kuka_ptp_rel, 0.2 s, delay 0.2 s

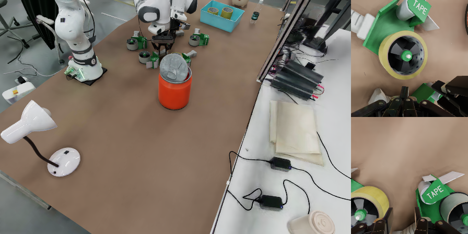R joints 34 5 9 -145 1 152 102, 338 -202 93, 1 2 -100, -86 -50 -2, 38. L joints -34 39 -28 -108 13 166 -69, 348 -123 93, 5 -45 -89, 10 -89 45, 0. Camera 850 -1141 863, -22 54 -81, 89 45 6

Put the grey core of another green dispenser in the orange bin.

R: PTP_REL {A1 1.10, A2 -3.23, A3 1.22, A4 -4.13, A5 1.23, A6 0.66, A7 2.44}
R: GRIP(88.2)
L: PTP_REL {A1 -1.34, A2 0.28, A3 -0.02, A4 -0.94, A5 0.13, A6 2.77, A7 0.07}
L: GRIP(0.3)
